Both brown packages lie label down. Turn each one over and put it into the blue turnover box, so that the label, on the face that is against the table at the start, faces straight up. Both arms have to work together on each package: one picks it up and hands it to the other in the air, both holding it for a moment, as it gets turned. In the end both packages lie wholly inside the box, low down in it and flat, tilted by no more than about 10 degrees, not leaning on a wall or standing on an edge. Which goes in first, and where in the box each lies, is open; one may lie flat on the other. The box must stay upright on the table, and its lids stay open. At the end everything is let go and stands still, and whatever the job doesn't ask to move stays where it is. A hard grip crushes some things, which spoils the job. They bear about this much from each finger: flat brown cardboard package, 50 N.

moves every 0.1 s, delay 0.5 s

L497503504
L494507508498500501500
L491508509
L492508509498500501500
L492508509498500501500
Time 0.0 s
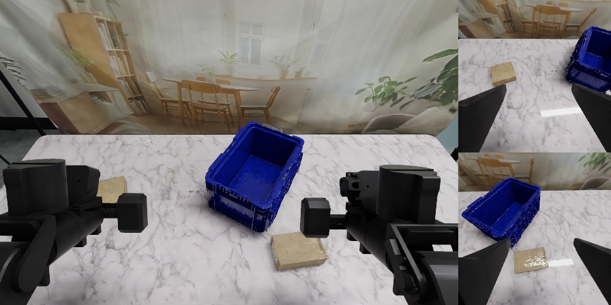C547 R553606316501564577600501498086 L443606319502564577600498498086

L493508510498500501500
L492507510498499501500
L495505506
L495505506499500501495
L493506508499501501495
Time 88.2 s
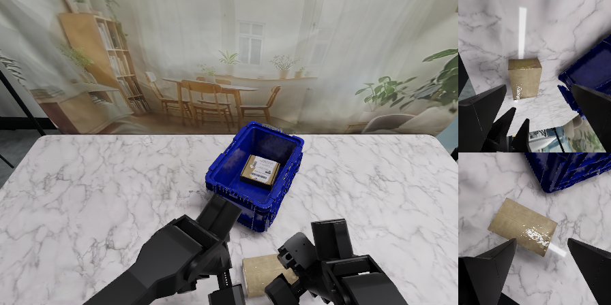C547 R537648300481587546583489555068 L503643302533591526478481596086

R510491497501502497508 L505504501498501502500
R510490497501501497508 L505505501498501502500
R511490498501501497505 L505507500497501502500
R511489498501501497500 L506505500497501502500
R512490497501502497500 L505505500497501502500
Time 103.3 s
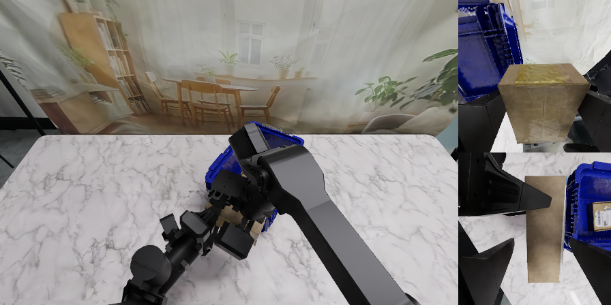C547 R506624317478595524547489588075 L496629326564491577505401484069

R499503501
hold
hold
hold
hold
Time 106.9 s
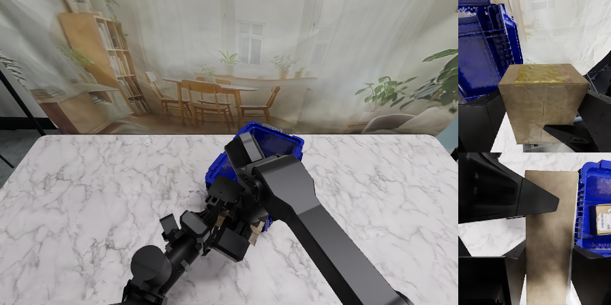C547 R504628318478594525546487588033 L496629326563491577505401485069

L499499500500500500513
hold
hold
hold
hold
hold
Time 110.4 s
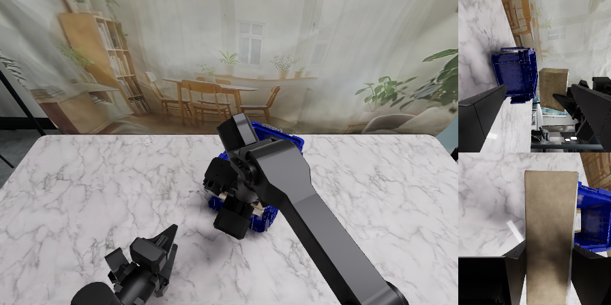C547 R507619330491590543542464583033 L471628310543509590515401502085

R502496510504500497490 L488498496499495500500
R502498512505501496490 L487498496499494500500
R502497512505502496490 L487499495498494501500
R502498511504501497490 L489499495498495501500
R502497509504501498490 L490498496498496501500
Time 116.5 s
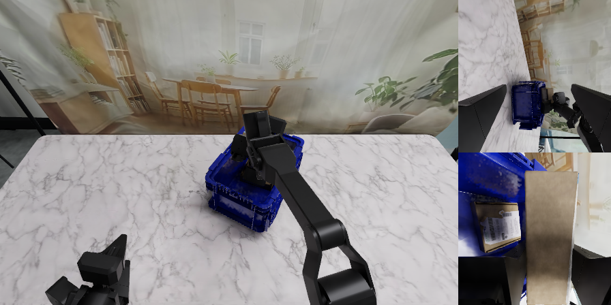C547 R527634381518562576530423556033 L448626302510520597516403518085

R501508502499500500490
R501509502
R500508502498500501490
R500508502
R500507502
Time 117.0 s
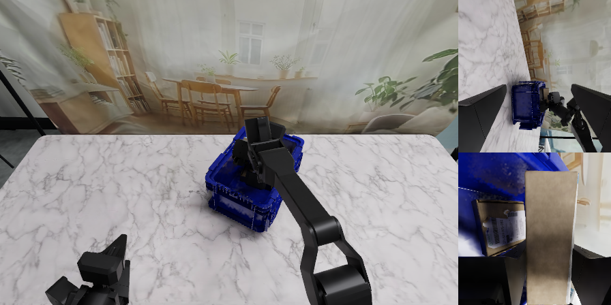C547 R528640383517564575531424557033 L448626302510520597516403518085

R501507501
R500506501
R500506501499500500490
R499505501
R500504501
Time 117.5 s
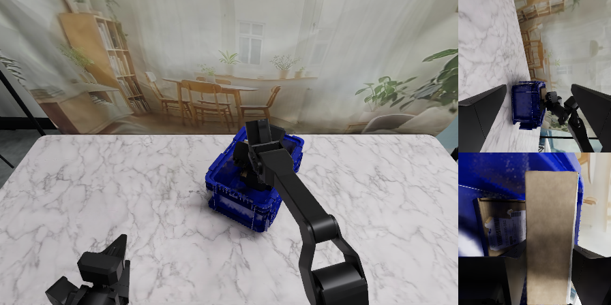C547 R528644384517565574531426559033 L448626302510520597516403518085

R499504501499500501490
R501505501
R500505501
R501504501
R500504502
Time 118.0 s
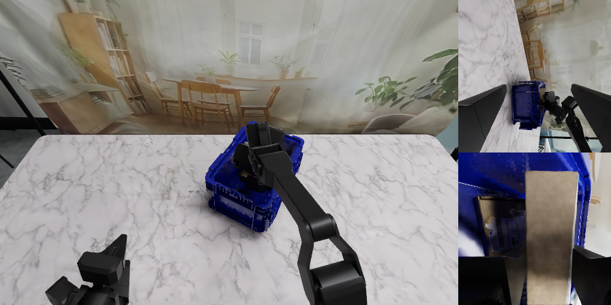C547 R529647384517566573532426559033 L448626302510520597516403518085

R500504502499500500490
R501505501
R500504501
R499503500
hold
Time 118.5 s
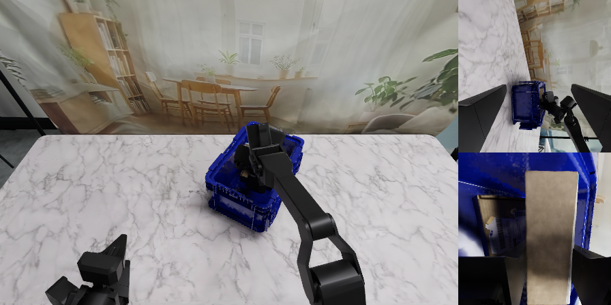C547 R529649385516567573532427560033 L448626302510520597516403518085

hold
hold
hold
R501502500
R500504500
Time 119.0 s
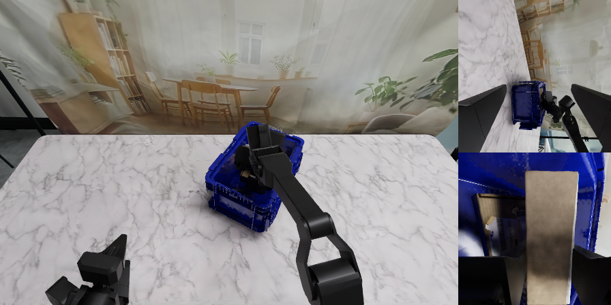C547 R529651385517567572532427561033 L448626302510520597516403518085

R500505501
R500504500
R500504500
R501505500
R500505500
R500504500
R501504500
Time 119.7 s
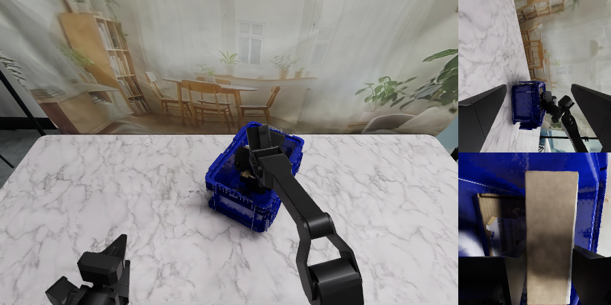C547 R529652385516567572532427560033 L448626302510520597516403518085

R500505500
R500504500
R500504501
R500504500
R500505500
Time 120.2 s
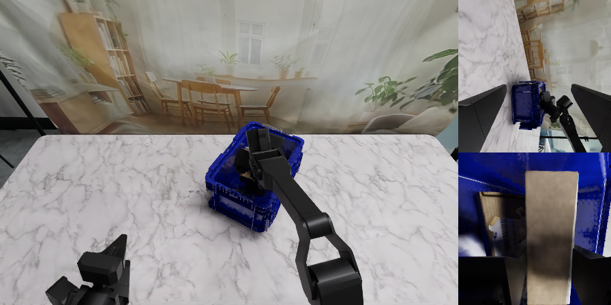C547 R529654385517567572532427560033 L448626302510520597516403518085

R500506500
R500505500
R501505501499500501533
R501505502499500500533
R502505503499500500524
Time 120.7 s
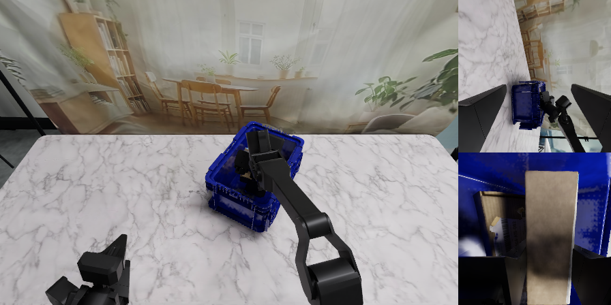C547 R529655385516567573533427560033 L448626302510520597516403518085

R502503503
R502501503500500500518
R502500504500500500519
R502500504499500500509
R501501502
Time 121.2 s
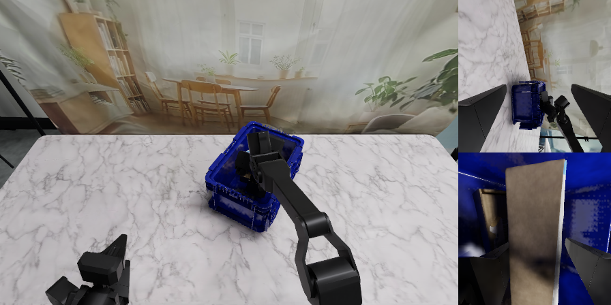C547 R530657386516567572533428561067 L448626302510520597516403518085

R500500499499499501500
R498501497498500501500
R499501496497500501500
R498499496
R498500496498500501500
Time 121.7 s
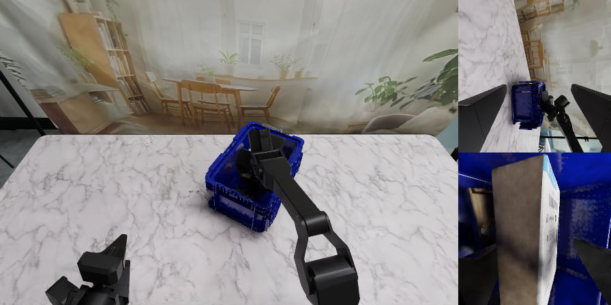C547 R530657388516568572533428561086 L448626302510520597516403518085

R498499496498500502500
R498499497
R498499497499500501500
R498501496498500501500
R498501495497500501500
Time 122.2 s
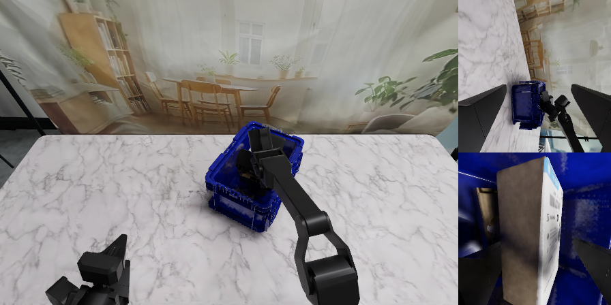C547 R530657386515570570534430563086 L448626302510520597516403518085

R497500496
R497501496498500501500
R497502496497500501500
R498501497
R499502497498500501500
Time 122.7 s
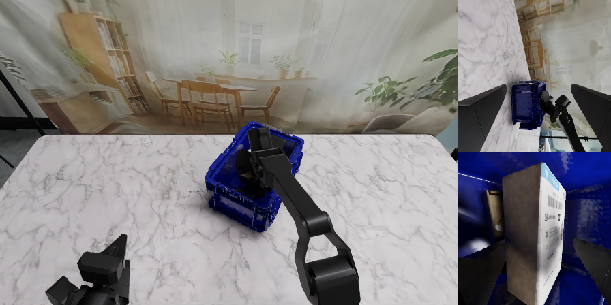C547 R529657384514573567535433566086 L448626302510520597516403518085

R498502496
R498502495498500501500
R498502495497500501500
R498499496
R498500496498500502500
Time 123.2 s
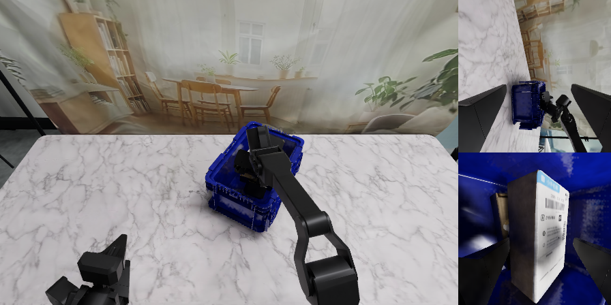C547 R528657383513575565536436568086 L448626302510520597516403518085

R498502497
hold
hold
hold
hold
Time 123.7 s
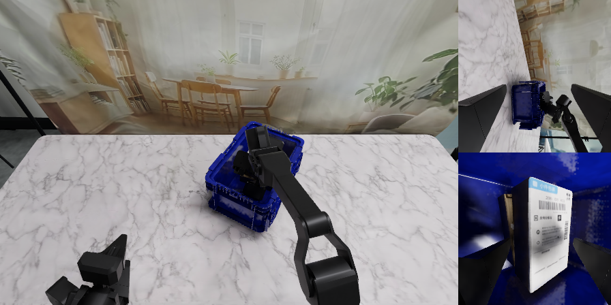C547 R527657380511577562537439570086 L448626302510520597516403518085

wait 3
R500485500504500498500
R501469500507500496500
R502458501510500494500
R501454500511499494500
R498450495511500495500
R496446490510500495500
R495463487505500497500
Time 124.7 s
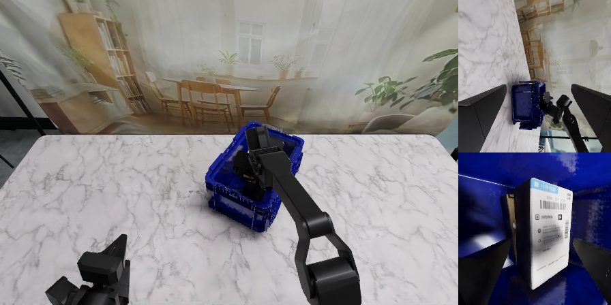C547 R527653380512575565537436567086 L448626302510520597516403518085

R494484487500500500500
R494495487
R494495488498500502500
R493493488
R494492488498501502500
